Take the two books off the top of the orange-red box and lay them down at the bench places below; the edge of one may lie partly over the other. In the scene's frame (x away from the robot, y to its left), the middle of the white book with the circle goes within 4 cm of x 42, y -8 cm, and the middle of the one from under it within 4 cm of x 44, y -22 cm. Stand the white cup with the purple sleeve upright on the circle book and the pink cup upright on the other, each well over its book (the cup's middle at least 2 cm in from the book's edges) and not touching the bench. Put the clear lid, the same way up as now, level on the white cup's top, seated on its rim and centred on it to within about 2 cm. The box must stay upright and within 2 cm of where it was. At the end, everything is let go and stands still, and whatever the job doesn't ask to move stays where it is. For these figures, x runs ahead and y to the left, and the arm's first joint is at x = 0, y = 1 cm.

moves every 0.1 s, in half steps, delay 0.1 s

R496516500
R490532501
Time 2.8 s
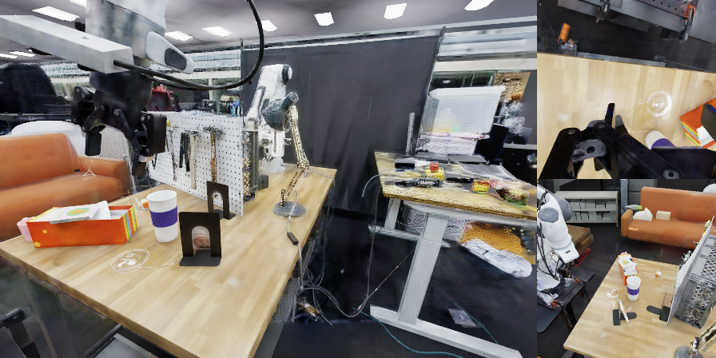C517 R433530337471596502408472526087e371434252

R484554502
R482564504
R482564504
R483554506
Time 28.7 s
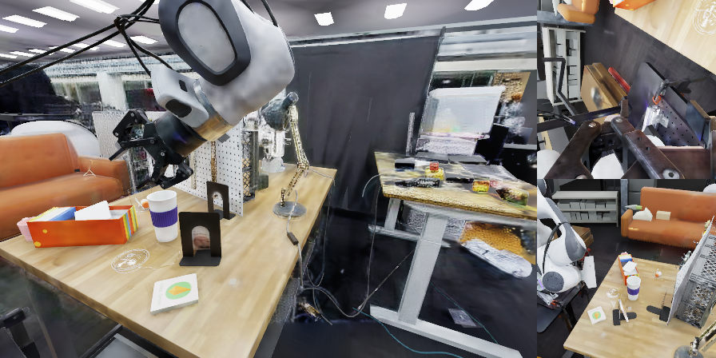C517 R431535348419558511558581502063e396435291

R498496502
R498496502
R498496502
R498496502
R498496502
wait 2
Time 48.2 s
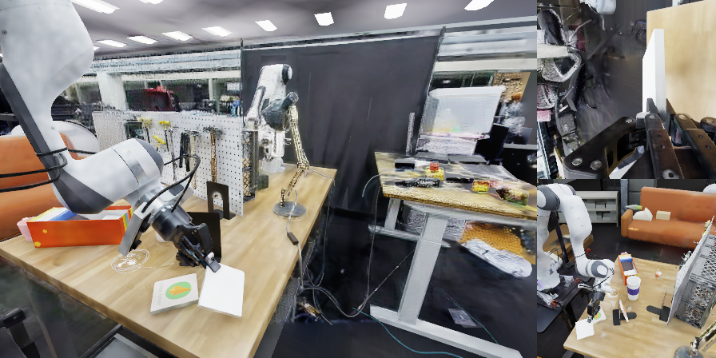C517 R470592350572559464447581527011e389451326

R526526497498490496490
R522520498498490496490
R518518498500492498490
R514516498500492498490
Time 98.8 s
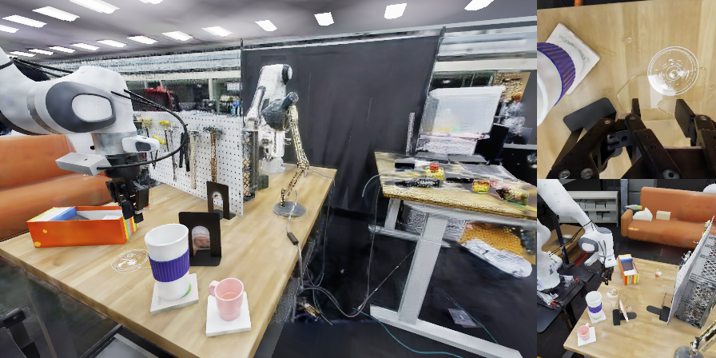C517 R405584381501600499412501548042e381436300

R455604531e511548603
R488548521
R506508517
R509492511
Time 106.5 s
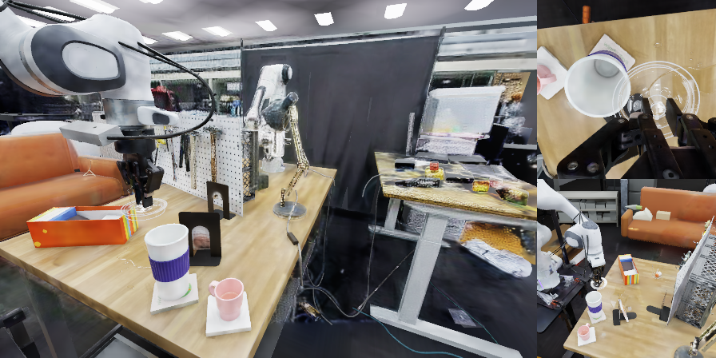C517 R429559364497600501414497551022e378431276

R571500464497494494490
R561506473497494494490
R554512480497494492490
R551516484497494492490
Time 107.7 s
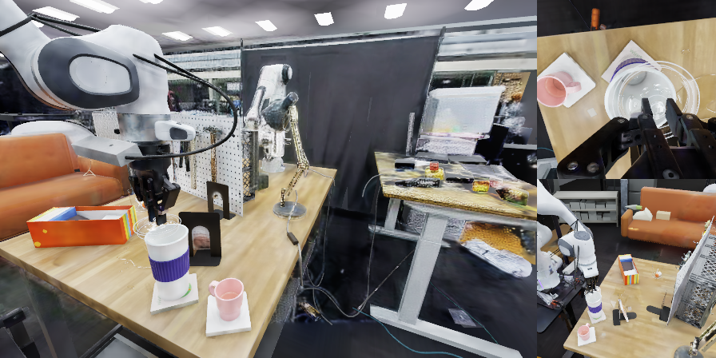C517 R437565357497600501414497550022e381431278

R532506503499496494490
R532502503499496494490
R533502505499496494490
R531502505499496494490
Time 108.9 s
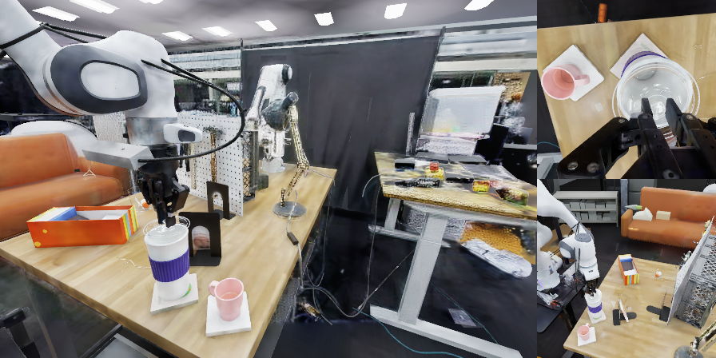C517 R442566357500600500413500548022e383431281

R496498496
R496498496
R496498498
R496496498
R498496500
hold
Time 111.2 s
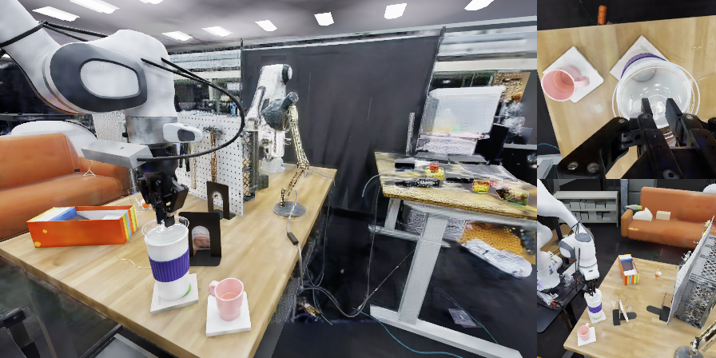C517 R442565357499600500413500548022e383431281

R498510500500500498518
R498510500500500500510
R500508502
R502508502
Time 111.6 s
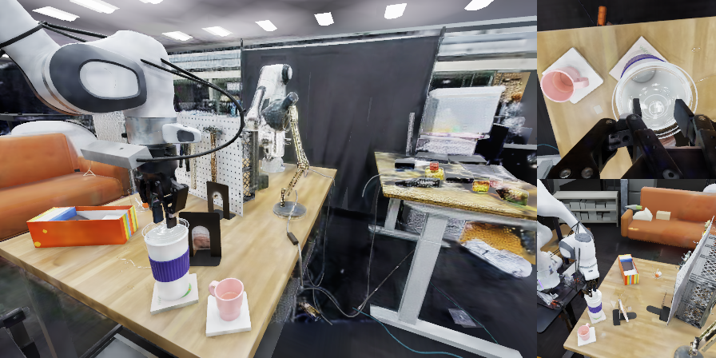C517 R441566357499600499412500548040e383431281

R502506504
R502506504
R502504504
hold
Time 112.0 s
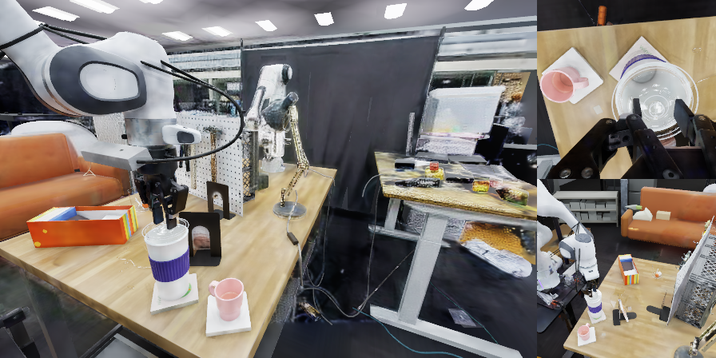C517 R441566357499600499412500548040e383431282

hold
R500484502
R500470502
R500436502
R500404500
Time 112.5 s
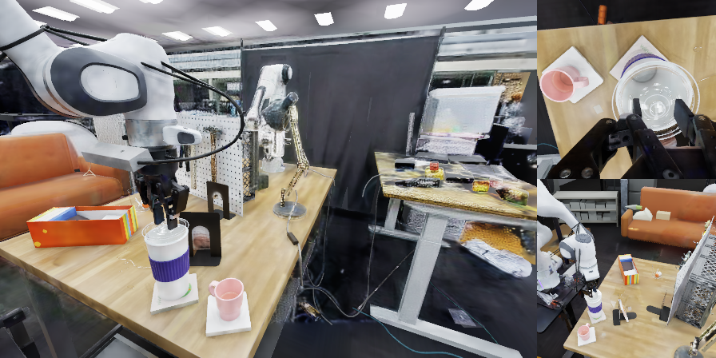C517 R442566357500600500412500548040e382431280

R498384498
R497374494
R497398490
R497426488
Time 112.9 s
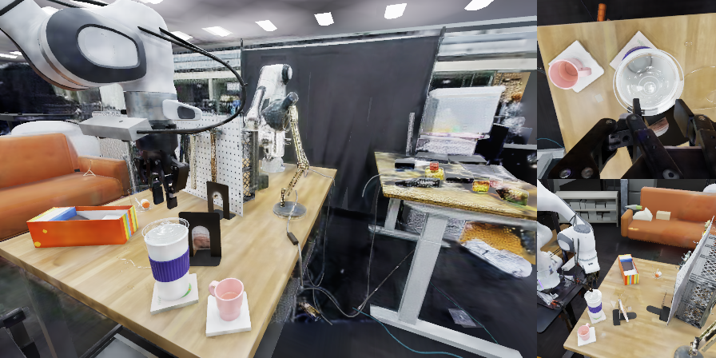C517 R442551359499600501412499547040e379431274

R498458486
R498476486
R501486488
R501488488
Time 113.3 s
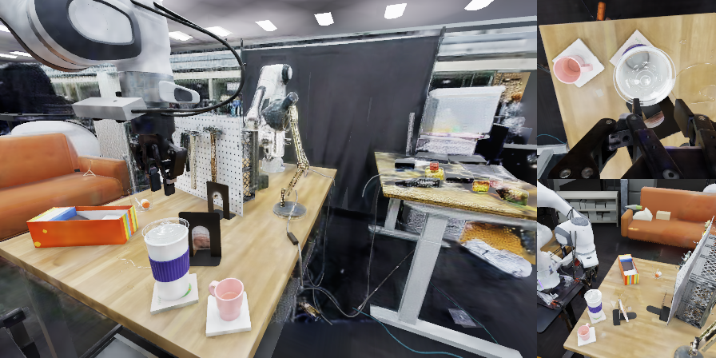C517 R441548358499600502412498547040e377431270

R501486488
R501486488
R501486492
R501488494
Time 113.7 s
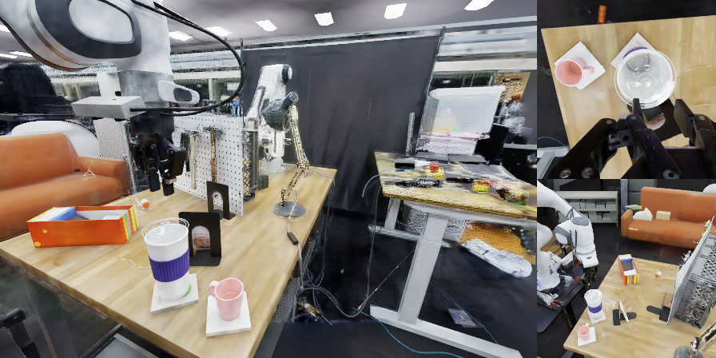C517 R441547357499600500412499548040e377431270

R502492496
R500496498
hold
hold
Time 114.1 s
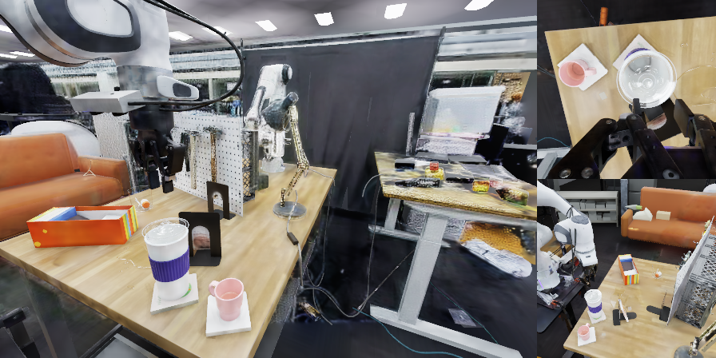C517 R442546357499600500413500549040e377431269

hold
hold
hold
hold
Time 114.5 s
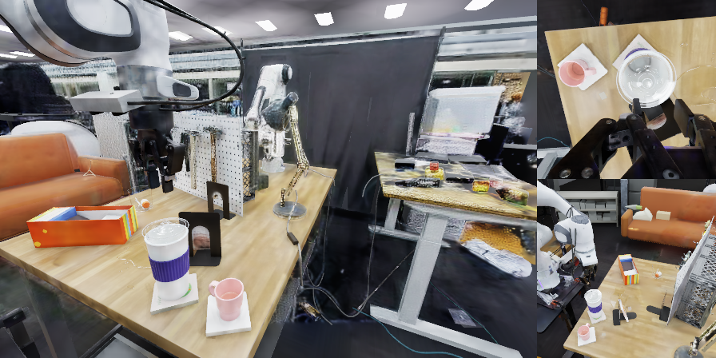C517 R441546357499600500413500549040e377431269

hold
hold
hold
hold
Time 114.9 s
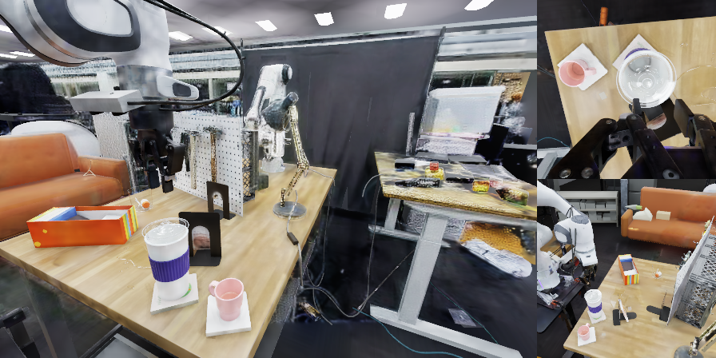C517 R441546357499600500413500549040e377431269

hold
hold
hold
hold
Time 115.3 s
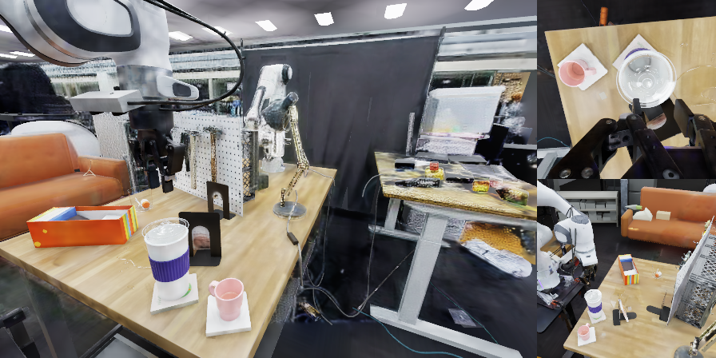C517 R441546357499600500413500549040e377431269

hold
hold
hold
hold
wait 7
done
